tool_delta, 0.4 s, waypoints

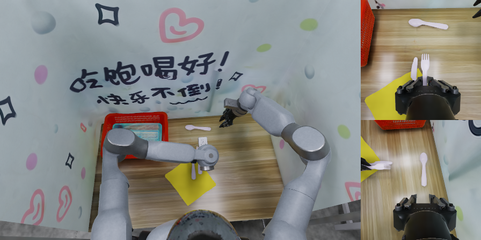R 216 1149 578, -31 95 8, 10 -5 99, 34. L 98 1203 401, -2 95 30, 100 0 7, 13. Camera 1257, 0 89 46, 100 0 0

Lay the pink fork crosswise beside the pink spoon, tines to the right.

R500500500500500500501 L534504514487500549487
